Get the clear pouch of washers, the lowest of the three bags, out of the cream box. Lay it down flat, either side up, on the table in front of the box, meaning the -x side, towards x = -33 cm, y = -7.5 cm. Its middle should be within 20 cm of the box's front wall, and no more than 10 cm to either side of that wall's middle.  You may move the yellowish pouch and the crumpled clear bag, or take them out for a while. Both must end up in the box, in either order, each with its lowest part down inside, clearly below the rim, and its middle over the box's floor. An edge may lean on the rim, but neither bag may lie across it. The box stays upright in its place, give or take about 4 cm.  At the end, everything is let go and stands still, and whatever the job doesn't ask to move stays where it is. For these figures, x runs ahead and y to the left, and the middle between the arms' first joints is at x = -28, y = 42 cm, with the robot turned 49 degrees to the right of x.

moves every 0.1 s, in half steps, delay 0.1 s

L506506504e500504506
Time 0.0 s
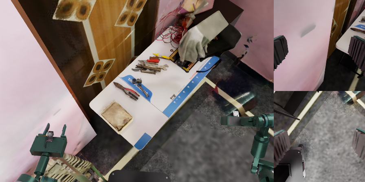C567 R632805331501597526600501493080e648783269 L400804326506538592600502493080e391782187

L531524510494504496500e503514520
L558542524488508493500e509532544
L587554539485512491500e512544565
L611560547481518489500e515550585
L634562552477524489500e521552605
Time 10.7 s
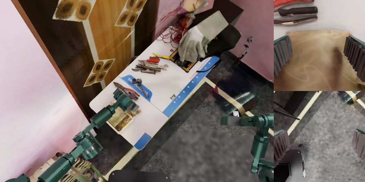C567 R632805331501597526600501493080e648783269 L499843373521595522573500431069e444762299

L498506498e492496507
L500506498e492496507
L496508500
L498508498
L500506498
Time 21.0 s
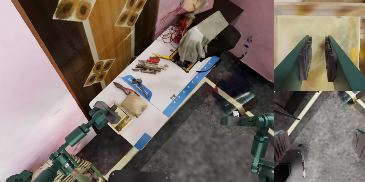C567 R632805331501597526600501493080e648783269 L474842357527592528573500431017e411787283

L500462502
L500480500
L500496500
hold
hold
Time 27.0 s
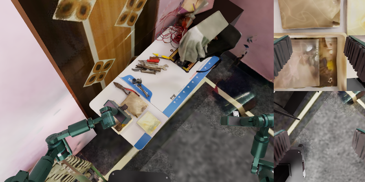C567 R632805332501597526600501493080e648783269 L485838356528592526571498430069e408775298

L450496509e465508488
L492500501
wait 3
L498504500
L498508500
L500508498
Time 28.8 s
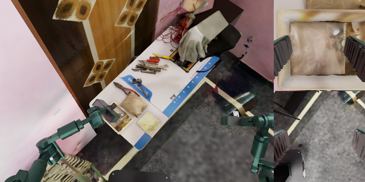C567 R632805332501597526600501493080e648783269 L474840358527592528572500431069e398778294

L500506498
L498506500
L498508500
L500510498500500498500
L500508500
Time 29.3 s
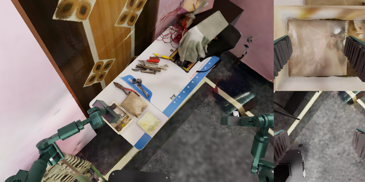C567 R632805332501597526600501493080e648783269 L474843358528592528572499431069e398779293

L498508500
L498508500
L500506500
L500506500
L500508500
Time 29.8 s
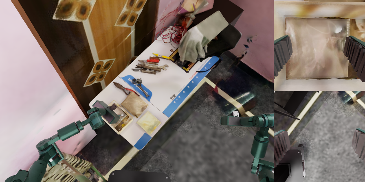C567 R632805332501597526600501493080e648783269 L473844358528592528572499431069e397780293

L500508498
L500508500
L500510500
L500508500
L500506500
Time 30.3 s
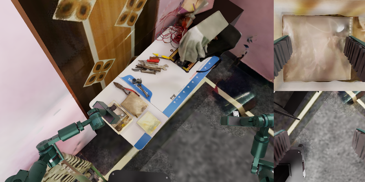C567 R632805332501597526600501493080e648783269 L473847358528592528572499431069e398780292

L500506500
L500508498
L500508500
L500508500
L500508500
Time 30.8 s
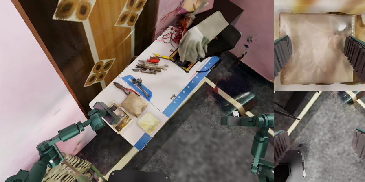C567 R632805332501597526600501493080e648783269 L473849358528592528572499431069e398781292

L500510500
L500506500
L500506500
L500508500
L500508500
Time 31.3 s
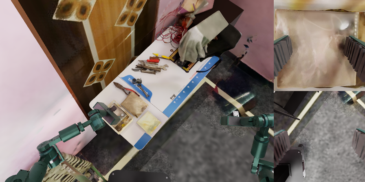C567 R632805332501597526600501493080e648783269 L473851358528592528572499431069e398781291

L500508500
L500508500
L500508500
L500508500
L500508500
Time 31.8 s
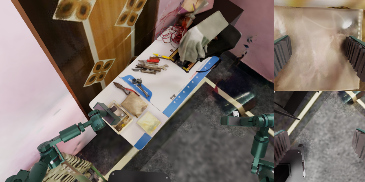C567 R632805332501597526600501493080e648783269 L473853358528592529572499431069e399781291

L500500500
L500500500500500500500
L504498502
hold
L500500500500500500460
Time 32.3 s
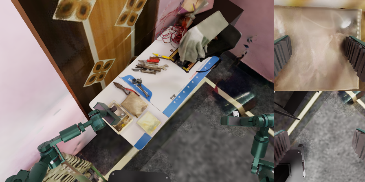C567 R632805332501597526600501493080e648783269 L474853358529591529572499430069e399781291

L500500500500500500460
L500500500500500500460
L498500500500500500460
L500500500500500500463
L500500500500500500470
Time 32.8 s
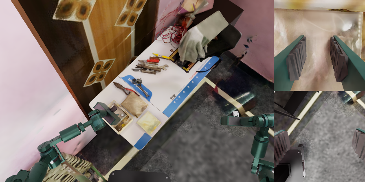C567 R632805332501597526600501493080e648783269 L474852358529591529572500430030e399781291

L500500500500500500470
L500500500500500500470
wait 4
L500482500
L500464500
L500442500
L500426502498500502490
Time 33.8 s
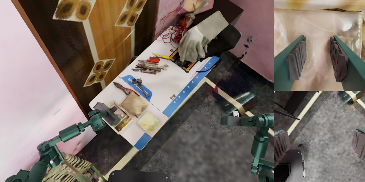C567 R632805332501597526600501493080e648783269 L474846357528592528571500430030e398780292

L500438502
L500452502
L498476502
L498496502
hold
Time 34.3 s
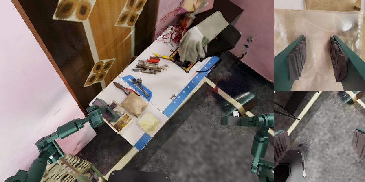C567 R632805332501597526600501493080e648783269 L474836357527592527571500430030e400778295

hold
L523506480e518508493
L580516433498498502490e561522478
L637518381496496504490e606530463
L661504355500496502490e625530446
L646486366504496496490e612522441
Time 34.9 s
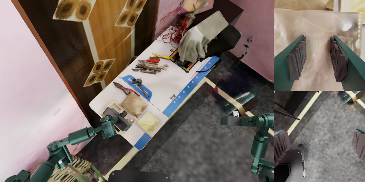C567 R632805332501597526600501493080e648783269 L498838337525593528575500433030e413782290

L596482408502496496490e573512457
L538492464e531502484
L508500493
hold
hold
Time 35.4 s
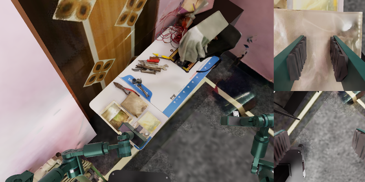C567 R632805332501597526600501493080e648783269 L511836324526592528575499434030e426784282

hold
L500510500
L498520500
L498524500
L500526500
L500526500
L500526500
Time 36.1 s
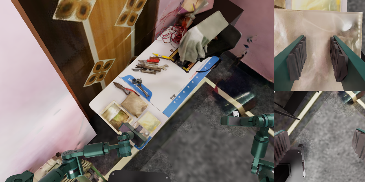C567 R632805332501597526600501493080e648783269 L511841325527592529576499434030e426785282

L500526500
L498526500e490500503
L500526500e490500505
L500526500
L500526500
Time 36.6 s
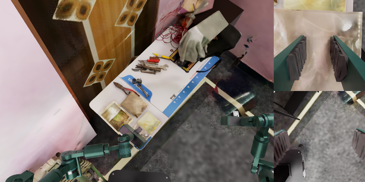C567 R632805332501597526600501493080e648783269 L511848325526592529575499434030e425785281

L500526500
L500524498
L498524498
L498518500
L500512500
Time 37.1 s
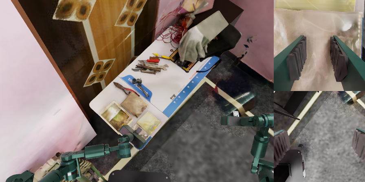C567 R632805332501597526600501493080e648783269 L510855326526592529576499435030e425786280

L500506500500502500525
L500502498500502500525
L500502500500500500520
L500500500500500500509
hold
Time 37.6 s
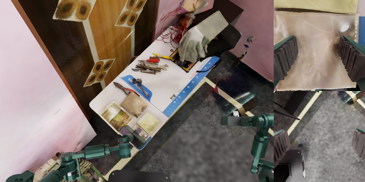C567 R632805332501597526600501493080e648783269 L511856326526592529575499434053e425786280

hold
hold
L500490500500500500515
L500478500500500500515
L500466500500500500507
L500460500
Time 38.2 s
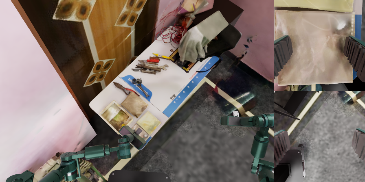C567 R632805332501597526600501493080e648783269 L510852324526592529575500434068e424786280

L500464500
L500472500e495490518
L498486500e495492514
L498496504
hold
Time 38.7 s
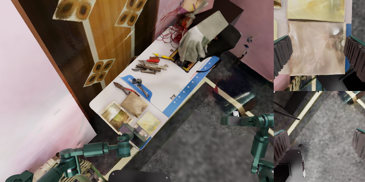C567 R632805332501597526600501493080e648783269 L511846325526592529575499434068e425784284

hold
L506502502e504498502
L521506513500502500500e519490509
L536512528498504500500e535478518
L551510539498506500500e552466525
L555504551e560456526
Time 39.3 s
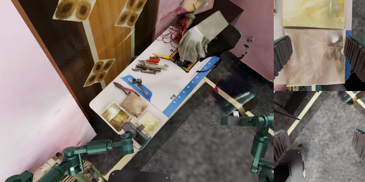C567 R632805332501597526600501493080e648783269 L517849330527593527574499432068e431780286

L554498561502502500500e564452526
L550488565504502498500e560450522
L542482561504500496500e551454517
L531480550504498496500e541464511
L518486531e524476506
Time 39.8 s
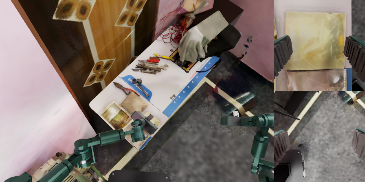C567 R632805332501597526600501493080e648783269 L529846346529591529573499432068e444769292

L507494512e510490501
hold
hold
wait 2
L500510500
L498520498502498500500
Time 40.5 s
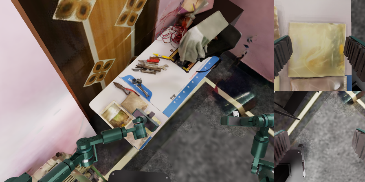C567 R632805332501597526600501493080e648783269 L530846347529591530573499432068e447767292

L498516498
L500514498
L500516498
L500516498e504492504
L498510498e503490508
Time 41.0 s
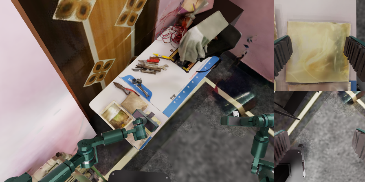C567 R632805332501597526600501493080e648783269 L530851346529591530573499432068e448768290

L500510496
L500512502
L498512500
L502510498
L500510500e506492504
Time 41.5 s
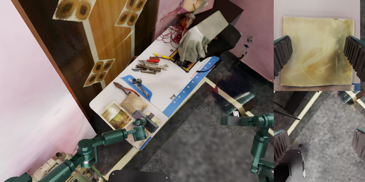C567 R632805332501597526600501493080e648783269 L529853348529591531574500433068e448767291

L500508500e504490506
L498510498
L500506500
L500508500
L500510500
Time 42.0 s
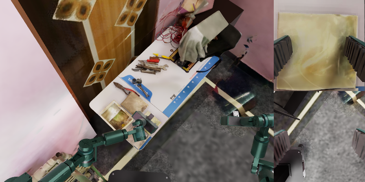C567 R632805332501597526600501493080e648783269 L529855347529591531574500432068e449767290

L502510498
L502508500e510490501
L500508500e508490503
L498510498
L500506500
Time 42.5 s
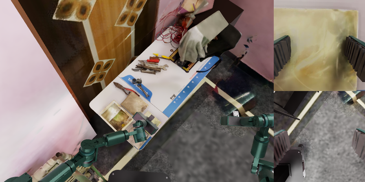C567 R632805332501597526600501493080e648783269 L530857347529591531573500432068e451766289

L500502500500498502460
L500500500500498502460
L502500498500500500460
L500500500500500500460
L500500500500500500464
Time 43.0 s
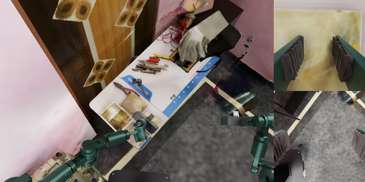C567 R632805332501597526600501493080e648783269 L530857348528591531574501433030e452765289

L500500500500500500470
L500500500500500500470
L500500500500500500470
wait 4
L500486500
L500470500
L498446500
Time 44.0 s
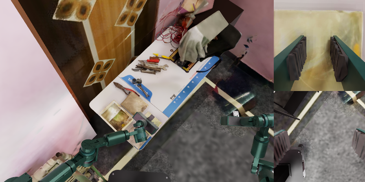C567 R632805332501597526600501493080e648783269 L530856346528591531574501432030e450765291

L498428502500500498490
L498424506
L496424504
L498440502e486470533
L498458504e492472527
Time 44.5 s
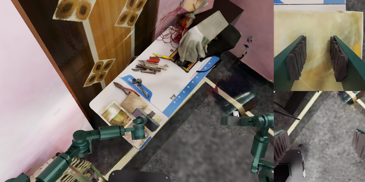C567 R632805332501597526600501493080e648783269 L530836347529591530574499433030e442761300

L500478504
L500494502
hold
hold
L492506497496500498490e490508501
L466520494494504496490e456530499
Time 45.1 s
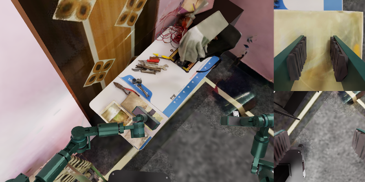C567 R632805332501597526600501493080e648783269 L529833347529591531574499432030e439760303

L432530496495508492490e412558496
L396530507497508490490e375574484
L365520523503506490490e354574469
L344504536511502491490e347566458
L339490544518498495490e359550451
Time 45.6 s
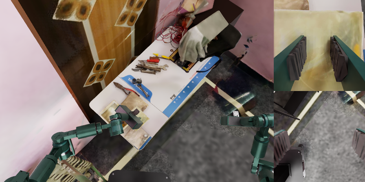C567 R632805332501597526600501493080e648783269 L500838351539587530568494427030e411774298

L360484541516496499490e387530453
L407488526510496501490e432514470
L462496508e473504488
L494500500
hold
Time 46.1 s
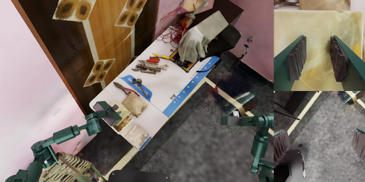C567 R632805332501597526600501493080e648783269 L479835357538584538570501429030e392780291

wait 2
L498510498
L494520494
L493524492
L493524492
L493524492
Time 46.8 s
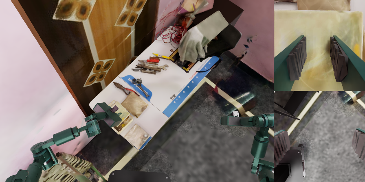C567 R632805332501597526600501493080e648783269 L479839356539584538570500429030e391781289

L494524494
L494524494
L495524492
L498524496496500502490
L500524500492500507490
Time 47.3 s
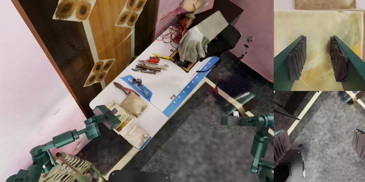C567 R632805332501597526600501493080e648783269 L476846354538585537570500429030e391783287

L502526500491500511490
L502524502491500511490
L504516502493500508490
L502512502494500506490
L502506502496502502525
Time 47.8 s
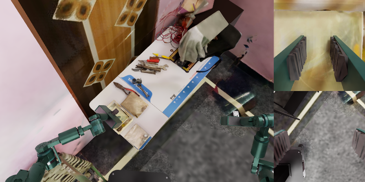C567 R632805332501597526600501493080e648783269 L477852354531590530570500429030e396781290

L502502502498500500525
L500500500500500500520
L500500500500500500509
hold
hold
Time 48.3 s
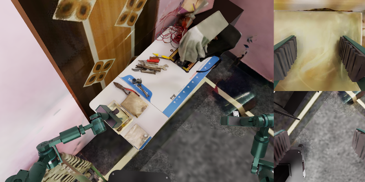C567 R632805332501597526600501493080e648783269 L477852354531591529570499428053e398781291

hold
L500482500500500500515
L500466500500500500515
L506450506500500500507
L509438509
L511446509
